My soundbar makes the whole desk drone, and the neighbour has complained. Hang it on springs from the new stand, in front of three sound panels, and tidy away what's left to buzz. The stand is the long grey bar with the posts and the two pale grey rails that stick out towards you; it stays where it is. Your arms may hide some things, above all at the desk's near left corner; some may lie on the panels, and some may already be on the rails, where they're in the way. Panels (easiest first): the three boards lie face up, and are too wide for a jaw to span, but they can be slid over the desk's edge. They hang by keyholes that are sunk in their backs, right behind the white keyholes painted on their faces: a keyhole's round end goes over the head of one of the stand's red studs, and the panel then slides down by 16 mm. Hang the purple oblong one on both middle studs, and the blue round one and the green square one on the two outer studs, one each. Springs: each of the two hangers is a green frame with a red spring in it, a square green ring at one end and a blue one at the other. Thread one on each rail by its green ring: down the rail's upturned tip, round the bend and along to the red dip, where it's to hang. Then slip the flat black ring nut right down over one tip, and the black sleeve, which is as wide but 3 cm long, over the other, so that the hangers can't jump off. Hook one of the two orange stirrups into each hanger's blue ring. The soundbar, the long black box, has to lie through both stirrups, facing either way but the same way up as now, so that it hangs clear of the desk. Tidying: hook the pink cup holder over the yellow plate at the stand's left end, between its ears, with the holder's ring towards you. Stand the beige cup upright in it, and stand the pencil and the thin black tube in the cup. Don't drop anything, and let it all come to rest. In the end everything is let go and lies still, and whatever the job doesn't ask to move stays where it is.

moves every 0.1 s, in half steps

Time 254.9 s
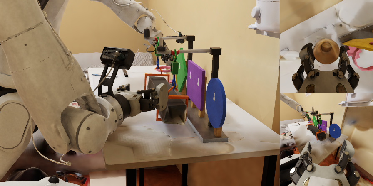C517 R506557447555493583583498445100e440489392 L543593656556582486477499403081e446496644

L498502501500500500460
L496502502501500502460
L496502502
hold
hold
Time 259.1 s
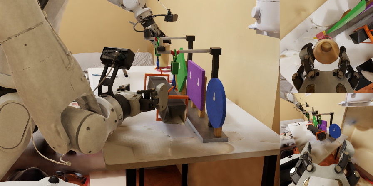C517 R506557447555493583583498445100e440489392 L527566627551582476459499409081e424480654

L505496497
L505496497
L505496497
L505496497
L505496497
L505496497
L504496498
L502496499
L502496499
L502496499
L503496501
L503496501
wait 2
L511512499503500496490
L520528498503500494490
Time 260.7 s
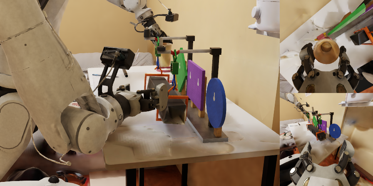C517 R506557447555493583583498445100e440489392 L530567627554581477459501409081e425481654

L513548495
L504554500
L499540503
L498532501
L500530500
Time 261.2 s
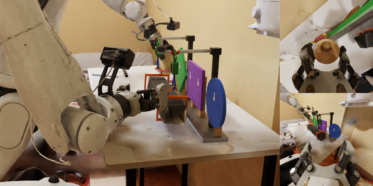C517 R506557447555493583583498445100e440489392 L531576627554581477459502409081e429484653

L499530498
L498526501
L498516501
L498514501
L500514500
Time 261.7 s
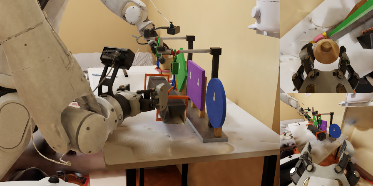C517 R506557447555493583583498445100e440489392 L531580627554581477459502409081e431485652

L497514499
L497514499
L499514498
L497514499
L498510501
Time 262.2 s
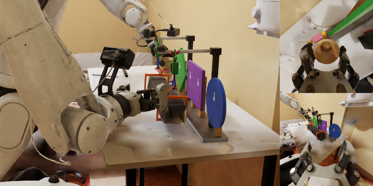C517 R506557447555493583583498445100e440489392 L531582627554581477459502409081e432486652

L498506501502500499518
L499504498502500499518
L499504498500500500516
hold
hold
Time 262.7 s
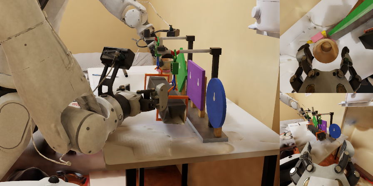C517 R506557447555493583583498445100e440489392 L531583627554581478459502409097e432486652

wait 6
L492480502
L485462506
L480448513
L479446512
L481448511
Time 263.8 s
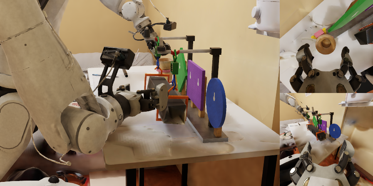C517 R506557447555493583583498445100e440489392 L527574628554581477459502409097e426483654

L482450510
L489468506500500500460
L496486502500500500460
L498496501500500500460
L499498503500500500462
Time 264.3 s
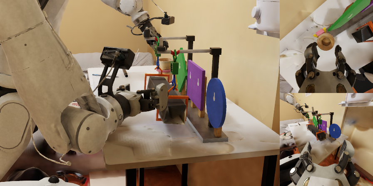C517 R506557447555493583583498445100e440489392 L525569629554581477459502409048e422481654

L499498503500500500474
L499498503500498500488
L499498503
hold
L499498503
L499498503
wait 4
L489514517502500504500e498500501
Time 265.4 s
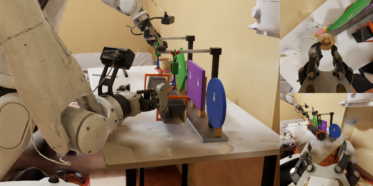C517 R506557447555493583583498445100e440489392 L525569629554581477459502409030e421481654

L456550561507498517500e496498500
L407592617514492533500e494498501
L359614662518488545500e489498501
L323612684519488551500e488498502
L301592690519486556500e489498501
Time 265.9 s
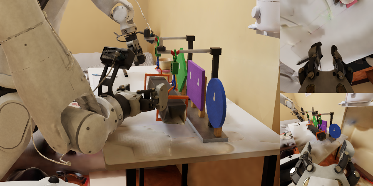C517 R506557447555493583583498445100e440489392 L499589658529595489464500407030e419480655

L302562671517486552500e491498500
L333534635515490540500e491498500
L391514585509494525500e494498501
L453504535504498511500e498500501
L490502508
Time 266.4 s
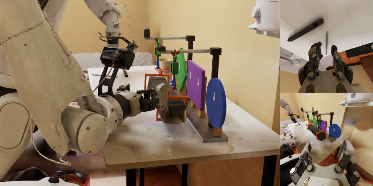C517 R506557447555493583583498445100e440489392 L465598686500600500471500404030e418480655

hold
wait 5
L502522499500502500500
L502540499500504500500
L495536498
L491530500501504502500
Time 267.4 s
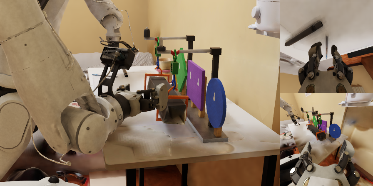C517 R506557447555493583583498445100e440489392 L466604685500600500468500405030e423482654

L496528500
L496526500
L496520500501502502500
L496516500
L496510502
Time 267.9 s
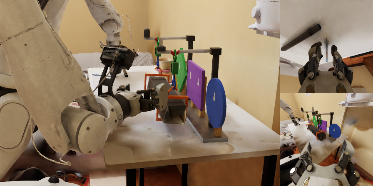C517 R506557447555493583583498445100e440489392 L466609685500600500466500406030e427484653

L496508502
L498510501
L496512500
L496510500
L496510502
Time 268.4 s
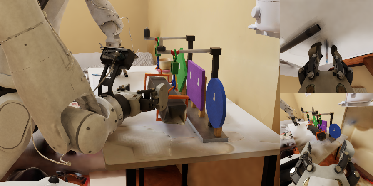C517 R506557447555493583583498445100e440489392 L466611685500600500466500406030e429486653

L498508501
L498504501500500500470
L497502499498500501471
L496502497499500503483
L498502501501500502495
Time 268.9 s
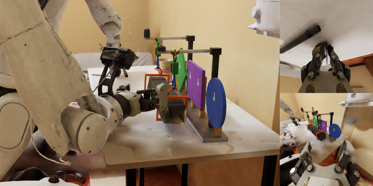C517 R506557447555493583583498445100e440489392 L466612685500600499466499406006e429486652

L498502501500500500495
L497500499500500500495
L496500500
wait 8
L502468499
L502436499
